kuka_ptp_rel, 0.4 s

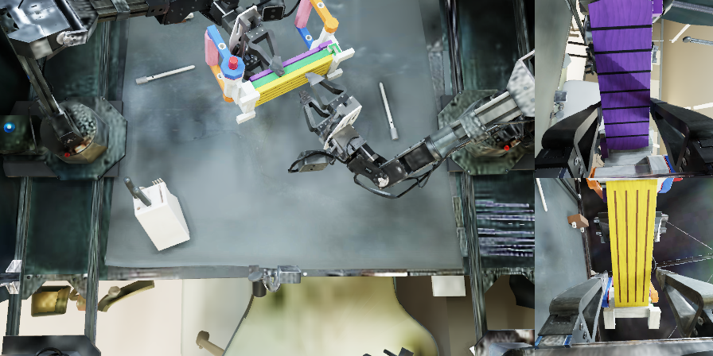R joints 26 6 33 -98 80 51, 30 -44 244, 77 63 -1, 13 -14 98, 62. L joints 34 15 18 -93 84 23, 44 15 252, -77 -64 -1, 11 -14 98, 54. Camera -291 28 1039, 18 1 -98, -1 -100 -1

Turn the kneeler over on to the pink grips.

R: PTP_REL {A1 -1.29, A2 0.25, A3 -0.40, A4 -0.82, A5 -1.01, A6 -0.01}
R: GRIP(62.6)
L: GRIP(12.5)
